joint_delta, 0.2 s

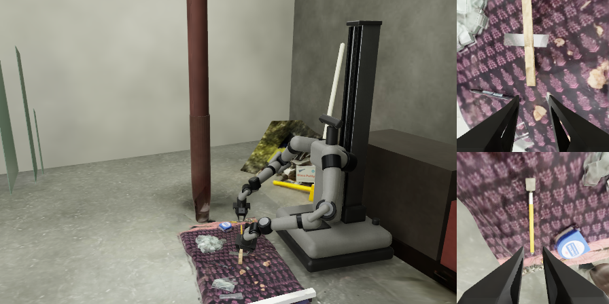R joints -7 58 -31 -119 -35 50 -72, 390 -266 91, 0 -2 -100, 96 -26 1, 26. L joints -22 30 -36 -84 -31 -5 -66, 477 82 89, 1 -42 -91, -92 36 -18, 42. Camera 967 1696 1116, -24 -93 -29, -97 25 0

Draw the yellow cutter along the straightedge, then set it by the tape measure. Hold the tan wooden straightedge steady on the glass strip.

done
